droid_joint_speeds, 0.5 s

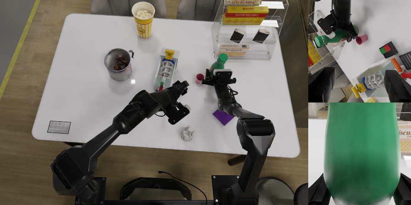R joints 3 128 -70 1 -40 2, 569 -243 72, 95 8 -31, 9 -100 0, 62. L joints -46 100 -96 2 49 97, 339 -32 279, 51 -48 -72, -35 64 -68, 56. Camera 13 40 978, 38 1 -92, 6 -100 1

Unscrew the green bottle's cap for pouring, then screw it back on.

[0.00, -0.29, -0.01, -0.02, 0.18, -0.01, 0.43, 0.00, 0.00, 0.00, 0.00, 0.00, 0.00, 0.37]
